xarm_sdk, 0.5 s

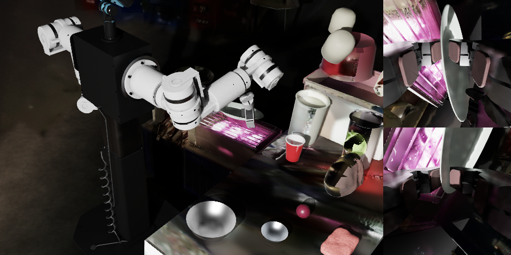R 747 -104 273, 59 39 -71, 48 54 70, 18. L 710 93 273, 81 -21 -55, 49 -28 83, 18. Base. Camera -822 -1370 1579, 55 61 -56, 74 -67 0
right.set_servo_cartesian([747.2, -103.9, 273.2, 135.3, 7.4, 131.0])
right.set_gripper_position(151)
left.set_servo_cartesian([710.1, 93.0, 272.6, 123.5, -7.1, 70.7])
left.set_gripper_position(152)
base.move(0.0, 0.0, 0.0)

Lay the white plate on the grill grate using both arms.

right.set_servo_cartesian([746.3, -104.3, 236.1, 134.5, 7.1, 131.1])
right.set_gripper_position(148)
left.set_servo_cartesian([708.8, 92.4, 235.5, 123.6, -7.1, 70.5])
left.set_gripper_position(148)
